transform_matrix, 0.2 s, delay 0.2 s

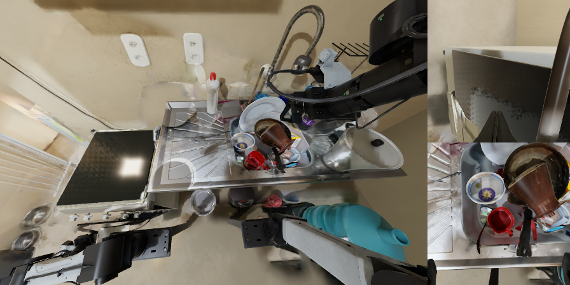R 277 -274 318, 46 1 -89, 0 -100 -1, 98. L 30 678 -364, 60 21 -77, 78 3 62, 0. Camera 62 -10 550, 52 -7 -85, -8 -100 3
right matrix: 0.887 0.000 0.461 0.277 -0.006 -1.000 0.010 -0.274 0.461 -0.012 -0.887 0.318; gripper: 0.098
left matrix: -0.159 0.783 0.601 0.030 0.976 0.034 0.215 0.678 0.148 0.621 -0.770 -0.364; gripper: 0.000

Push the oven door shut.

right matrix: 0.887 -0.001 0.461 0.277 -0.006 -1.000 0.011 -0.274 0.461 -0.012 -0.887 0.318
left matrix: -0.147 0.751 0.643 0.064 0.979 0.019 0.202 0.688 0.139 0.660 -0.739 -0.339
